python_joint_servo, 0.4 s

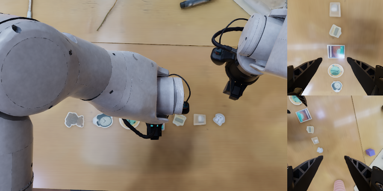R joints -128 75 94 -113 95 18 25, 356 -232 138, 0 0 -100, 94 -34 0, 62. L joints 152 98 -127 -106 -111 33 -2, 278 -23 49, -2 0 -100, -100 0 2, 73. Camera 149 0 858, 23 0 -97, 0 -100 0
right.servo_j([-2.237, 1.310, 1.635, -1.968, 1.665, 0.313, 0.428])
right.gripper.move(0.062)
left.servo_j([2.661, 1.715, -2.223, -1.851, -1.941, 0.576, -0.035])
left.gripper.move(0.073)

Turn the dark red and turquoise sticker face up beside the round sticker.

left.servo_j([2.428, 1.531, -2.192, -1.983, -1.808, 0.590, -0.232])
